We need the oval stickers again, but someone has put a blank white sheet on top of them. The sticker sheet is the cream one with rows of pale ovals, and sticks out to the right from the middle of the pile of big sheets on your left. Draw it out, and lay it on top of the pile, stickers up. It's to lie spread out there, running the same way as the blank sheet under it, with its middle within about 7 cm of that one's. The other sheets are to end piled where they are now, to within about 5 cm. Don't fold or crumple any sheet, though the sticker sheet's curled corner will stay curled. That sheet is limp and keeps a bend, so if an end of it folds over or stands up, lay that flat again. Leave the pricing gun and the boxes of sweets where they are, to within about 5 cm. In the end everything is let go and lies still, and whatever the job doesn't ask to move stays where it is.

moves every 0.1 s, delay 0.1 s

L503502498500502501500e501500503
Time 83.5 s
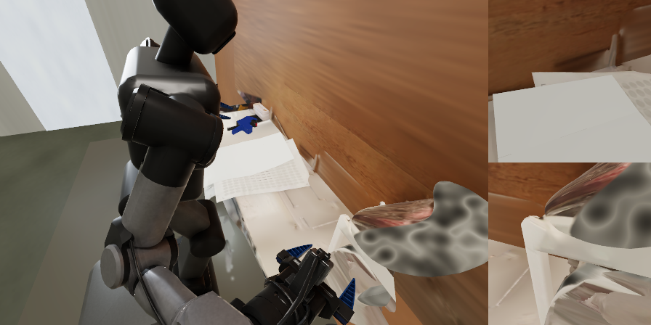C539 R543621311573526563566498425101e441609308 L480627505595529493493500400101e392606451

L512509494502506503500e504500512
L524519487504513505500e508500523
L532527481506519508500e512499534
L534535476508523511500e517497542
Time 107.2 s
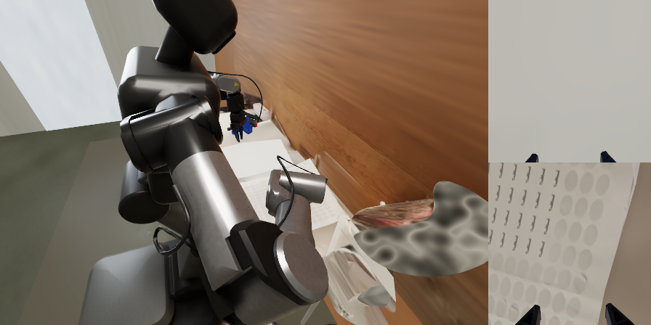C539 R531656369512591541549531418038e502574281 L491665497514597478469483406036e422578503

L519519471498487502500e513526490
L523518466497486502500e516528488
L525517463497486502500e518528486
L528515461498486501500e520528485
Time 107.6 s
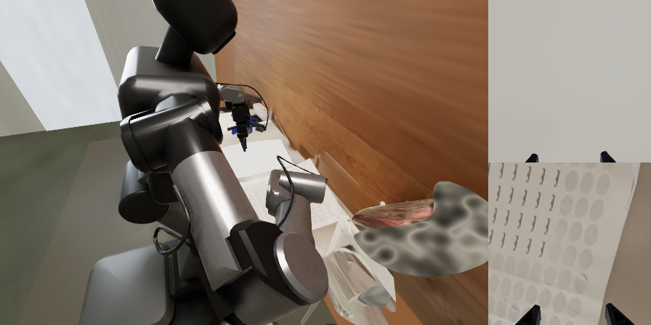C539 R531656369512591541548531418038e502574281 L499673484515597479492480402036e428588498

L530512459498486501500e521526483
L531509457497486500500e522524482
L532506457498487499500e522522482
L530503459498488499500e522519481
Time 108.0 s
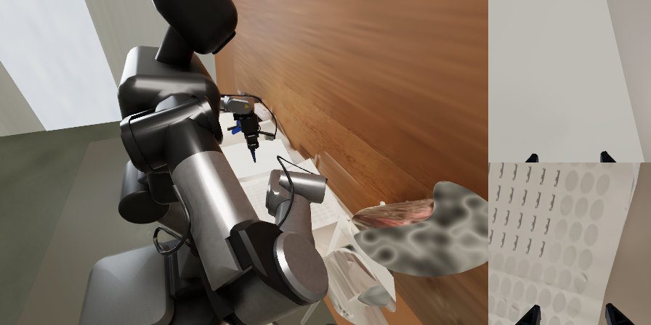C539 R531656369512591541548531418038e502574281 L511678469519596480515478404036e436598491

L528500461498490498500e521516482
L524498466498491498500e518513484
L520497471498493499500e516510486
L516497478499495499500e513507490
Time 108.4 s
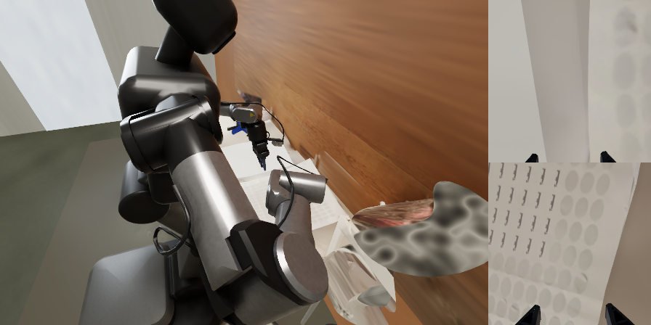C539 R531656369512591541548531418038e502574281 L521678455523595481528475407036e442604485

L510498487e508504494
L503499494e503501498
L501499498
hold
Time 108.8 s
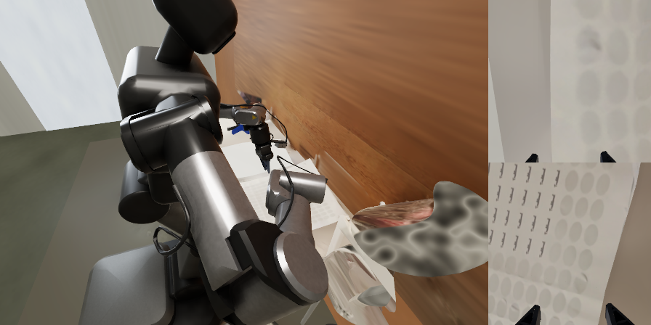C539 R531656369512591541548531418038e502574281 L523677452524595481530474408036e445605483

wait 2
L501501500
L501503500
L501504500
L501504499e503494506
L502503499e504492508
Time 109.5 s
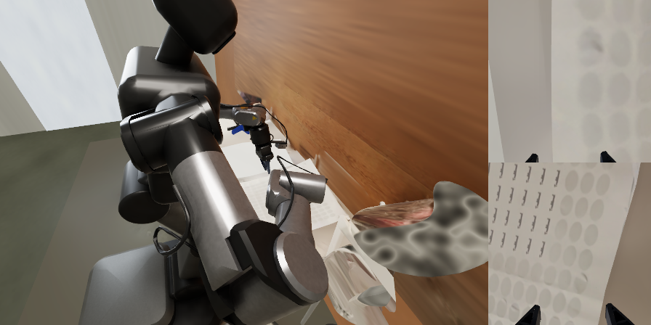C539 R531656369512591541548531418038e502574281 L523678451524595481530474408036e446605483

L501504502
L500504501
L500505500
L500505500
